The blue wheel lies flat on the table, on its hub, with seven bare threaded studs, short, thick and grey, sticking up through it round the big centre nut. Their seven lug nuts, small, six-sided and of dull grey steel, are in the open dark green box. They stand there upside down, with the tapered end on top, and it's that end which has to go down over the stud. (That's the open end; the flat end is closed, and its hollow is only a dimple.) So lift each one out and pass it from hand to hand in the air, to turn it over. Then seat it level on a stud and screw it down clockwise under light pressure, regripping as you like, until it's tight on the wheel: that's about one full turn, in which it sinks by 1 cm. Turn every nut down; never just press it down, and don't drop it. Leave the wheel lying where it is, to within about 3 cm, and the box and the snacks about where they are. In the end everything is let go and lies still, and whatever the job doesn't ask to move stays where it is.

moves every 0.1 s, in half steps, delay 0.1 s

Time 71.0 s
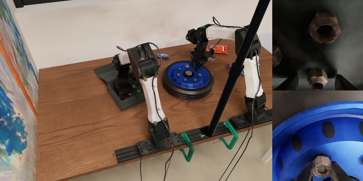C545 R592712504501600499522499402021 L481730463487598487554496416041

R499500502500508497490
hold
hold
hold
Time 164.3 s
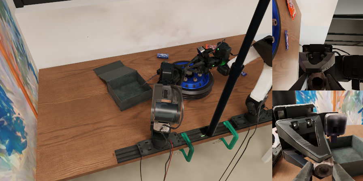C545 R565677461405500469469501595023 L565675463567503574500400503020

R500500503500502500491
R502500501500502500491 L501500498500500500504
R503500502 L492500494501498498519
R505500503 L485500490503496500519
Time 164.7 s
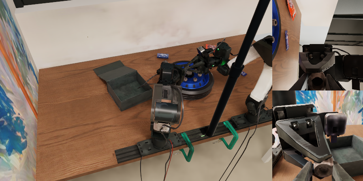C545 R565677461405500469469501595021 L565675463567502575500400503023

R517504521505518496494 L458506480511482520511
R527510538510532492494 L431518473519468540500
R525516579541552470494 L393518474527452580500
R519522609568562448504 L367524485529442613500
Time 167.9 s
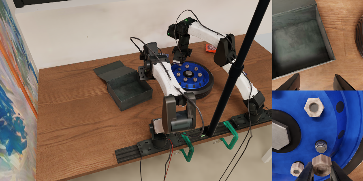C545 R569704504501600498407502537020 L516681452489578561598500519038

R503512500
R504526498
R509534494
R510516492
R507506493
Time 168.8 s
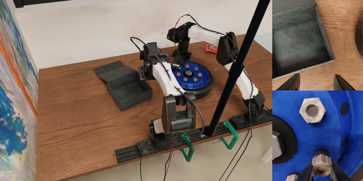C545 R569710504501600499407501537020 L516681452489578561598500519038

R510520490
R510520490497546498500
R511522488497590498500
R512522486494628498500
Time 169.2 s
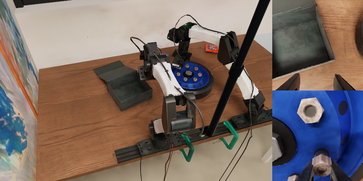C545 R570710504500600500411500546020 L516681452489578561598500519038

R512522486494648498500
R509522487494658498500
R509522487494662498500
R508520486494664498500
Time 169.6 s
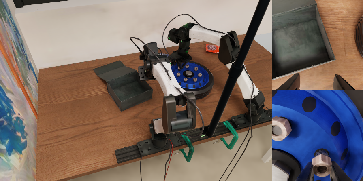C545 R570710503500600501459499591020 L516681452489578561598500519038

R506520487494666498500
R506518487494666498500
R505516489496666499500
R504516491497666498500
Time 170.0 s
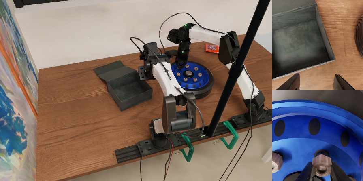C545 R569710502500600501536500593020 L516681452489578561598500519038

R504516491497666498500
R502514494497666498500
R502514494497666498500
R502512497497666498500
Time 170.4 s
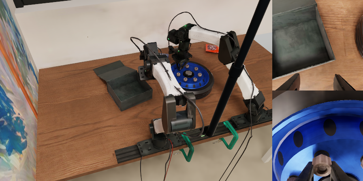C545 R567711502500600501592499540020 L516681452489578561598500519038

R501512498497668498500
R500510500497668498500
R500508503498666496500
R500504503498666496500
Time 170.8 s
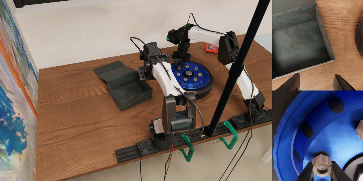C545 R566711503501600500592499462020 L516681452489578561598500519038

R499502504500666497500
R500502503500622497500
R502500501500576497500
R502500501501538498500
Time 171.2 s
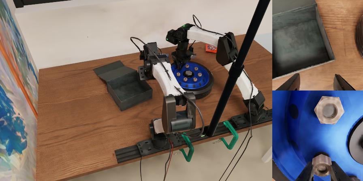C545 R566712504502600499546498411020 L516681452489578561598500519038

R503500500501520498500
R503500500501512498500
R503500500501508498500
hold
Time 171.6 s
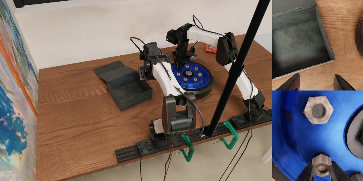C545 R566712504502600499536498407020 L516681452489578561598500519038

hold
hold
hold
hold
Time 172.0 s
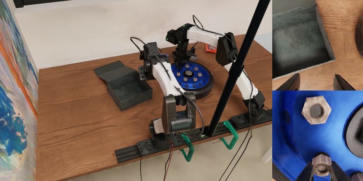C545 R566712504502600499534498406020 L516681452489578561598500519038

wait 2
R503498500498498499518
R503498500498498499518
R504496501500450500511
R505496506502404501500
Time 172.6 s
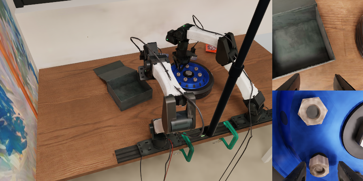C545 R567712504503600498536497407036 L516681452489578561598500519038

R504496505502364501500
R504492505500344503500
R503488507500334503500
R501488508502328504500
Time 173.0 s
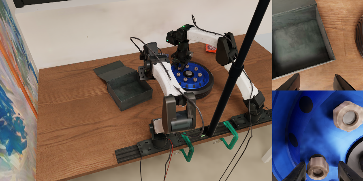C545 R567713502504600498582496443037 L516681452489578561598500519038

R500488510502326504500
R501488508502326504500
R501488508502324504500
R501488508502324504500
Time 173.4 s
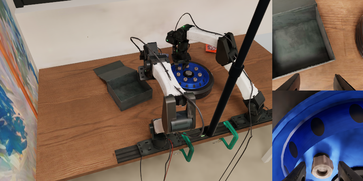C545 R567713501503600498598498521037 L516681452489578561598500519038

R500486507502372504500
R499486509503420502500
R499486509505458503500
R499486509505478503500
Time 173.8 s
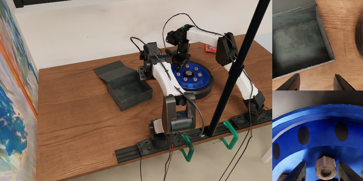C545 R568713501503600497570500572037 L516681452489578561598500519038

R500488507503488502500
R499486509505492503500
R499486509505496503500
R499486509
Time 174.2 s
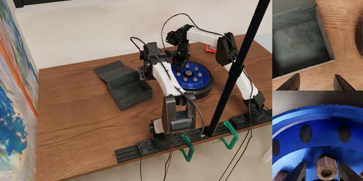C545 R568713501503600497564500577037 L516681452489578561598500519038

R500486507
R498486506
R498488506
R498488503
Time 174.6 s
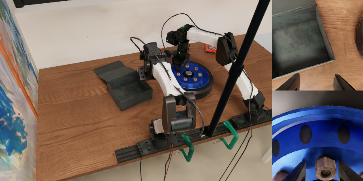C545 R568713501503600498563500577037 L516681452489578561598500519038

R498490503
R499494502
hold
hold
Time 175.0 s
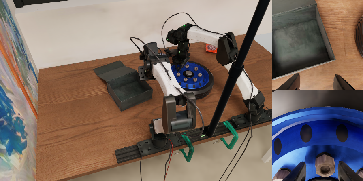C545 R568711501502600499563500577037 L516681452489578561598500519038

R499498502500502500476
R500498500500502500476
R500504497500544500489
R499508494499586502494
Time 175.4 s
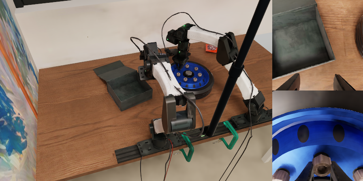C545 R568711502503600500565498576019 L516681452489578561598500519038

R500510493499622502494
R502514494499640502494
R502512494497648500504
R502512494497652500500
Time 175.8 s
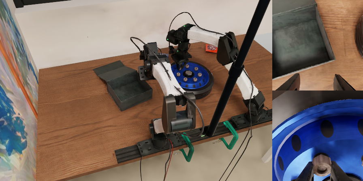C545 R567711502502600500594498533019 L516681452489578561598500519038

R501510496497654500500
R501508496497656500500
R500506497497656500500
R501502498496658499500
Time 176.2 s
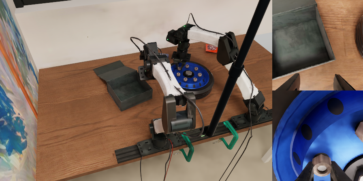C545 R567712503502600500592498462019 L516681452489578561598500519038

R501502498496616499500
R497502500498572499500
R498502499498538499500
R498502499498520499500
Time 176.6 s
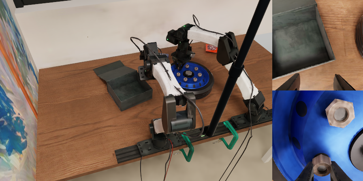C545 R566712504502600500561499421019 L516681452489578561598500519038

R500502500498512499500
R500502500498508499500
R500502500498506499500
hold
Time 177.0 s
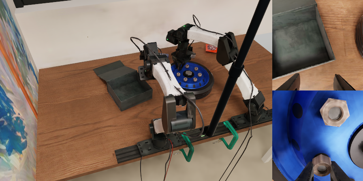C545 R566712504502600500556499417019 L516681452489578561598500519038

hold
hold
hold
R498498499499498502519
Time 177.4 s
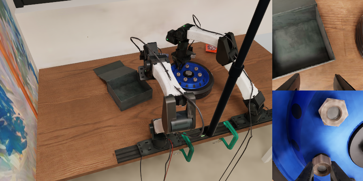C545 R566712504503600500555498416019 L516681452489578561598500519038

R498492499500498500519
R501476498498498499511
R505464496
R525454481
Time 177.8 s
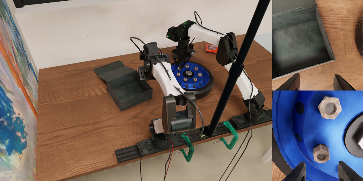C545 R566705504501600501554500416037 L516681452489578561598500519038

R547460464495496497500
R566470448493496493500
R567460449
R558474462
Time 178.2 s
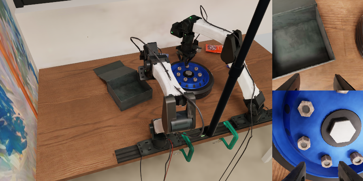C545 R572696498502600499554498416037 L516681452489578561598500519038

R546494473
R530514485495496497500
R520522492496494495500
R515520496495494497500
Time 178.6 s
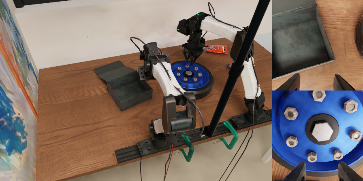C545 R577692494501600500553499415037 L516681452489578561598500519038

R515516496497494498500
R512516496498494496500
R513516495498494496500
R512512496498494496500
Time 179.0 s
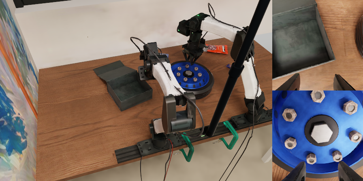C545 R578693494502600499553498415037 L516681452489578561598500519038

R508506499
R504502501
hold
hold
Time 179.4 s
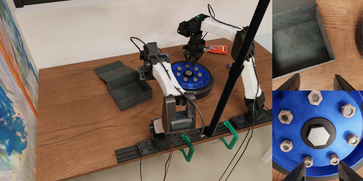C545 R579694493503600498555497417037 L516681452489578561598500519038

hold
hold
hold
hold
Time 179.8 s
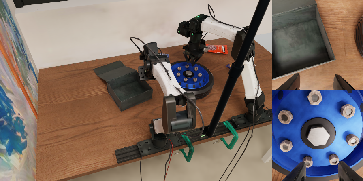C545 R579694493503600498555497417037 L516681452489578561598500519038

hold
hold
hold
hold
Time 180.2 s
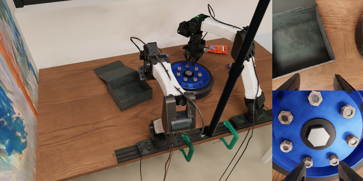C545 R579694493503600498555497417037 L516681452489578561598500519038

hold
hold
hold
hold
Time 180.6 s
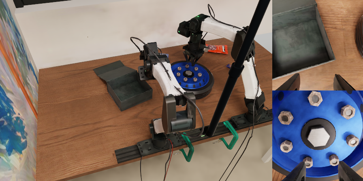C545 R579694493503600498555497417037 L516681452489578561598500519038

done
